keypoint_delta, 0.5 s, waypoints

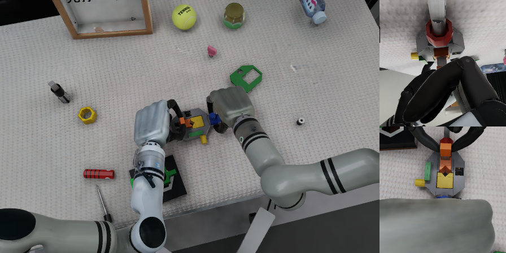R 65 756 275, -47 87 -14, -29 0 96, 28, tips -16 97 109, -33 122 134, -29 87 77, -41 86 60, -60 81 54. L -14 714 256, 79 56 26, -24 -12 96, 15, tips 15 96 107, 41 110 135, 36 84 80, 49 85 63, 64 81 53. Camera 770, 0 95 32, 100 0 0

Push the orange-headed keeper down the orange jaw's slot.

R501500500490500527507500474i500499500 L493498499502504484495500514t500500500l500500500
